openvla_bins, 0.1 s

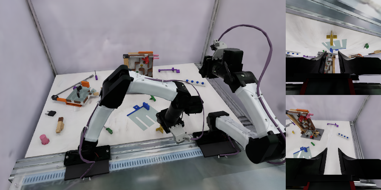R 307 -125 865, -22 -41 89, 98 -14 17, 38. L 99 124 848, -12 59 80, -90 28 -34, 41. Camera 727, 0 -77 -63

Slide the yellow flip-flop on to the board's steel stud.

128 128 128 128 128 128 111 128 131 132 127 130 128 117
